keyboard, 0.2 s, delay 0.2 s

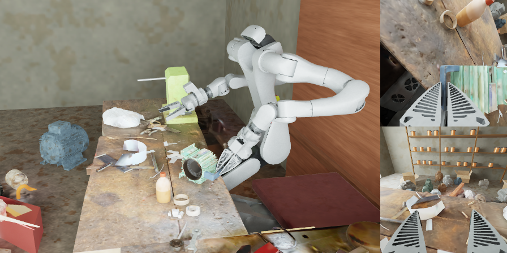R -133 676 2029, -88 37 -30, -33 -3 94, 119. L 126 775 1585, -53 83 17, -69 -54 47, 10. Camera 844, 0 34 94, 100 0 0

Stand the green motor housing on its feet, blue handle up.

L> z27
